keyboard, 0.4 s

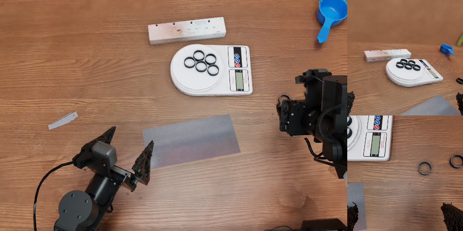R 260 738 281, -12 80 59, 99 10 7, 67. L -102 713 195, 44 6 89, 88 -22 -42, 89. Camera 901, -1 94 33, 100 1 0

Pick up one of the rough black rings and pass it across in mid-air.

R> d19 f50 w42 k23 e1 l3 x12
